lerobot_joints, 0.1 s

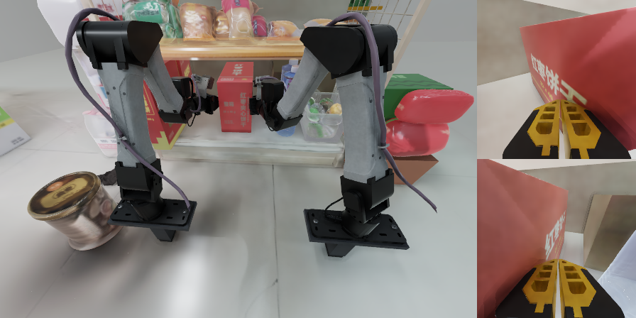R joints 32 119 52 58 17 1, 473 -11 123, 96 25 -14, 26 -97 2, 0. L joints -1 112 41 60 31 2, 467 154 123, 83 -54 -16, -54 -84 5, 0. Camera -233 -7 422, 74 9 -66, 10 -100 -2
{"right_j1.pos": 31.9, "right_j2.pos": 118.6, "right_j3.pos": 51.6, "right_j4.pos": 58.4, "right_j5.pos": 17.0, "right_j6.pos": 0.7, "right_grip.pos": 0, "left_j1.pos": -1.4, "left_j2.pos": 111.7, "left_j3.pos": 41.2, "left_j4.pos": 59.9, "left_j5.pos": 31.4, "left_j6.pos": 2.2, "left_grip.pos": 0}

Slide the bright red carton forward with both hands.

{"right_j1.pos": 35.5, "right_j2.pos": 115.8, "right_j3.pos": 48.5, "right_j4.pos": 60.1, "right_j5.pos": 14.1, "right_j6.pos": 1.0, "right_grip.pos": 0, "left_j1.pos": -2.2, "left_j2.pos": 107.1, "left_j3.pos": 37.2, "left_j4.pos": 61.8, "left_j5.pos": 37.4, "left_j6.pos": 3.2, "left_grip.pos": 0}
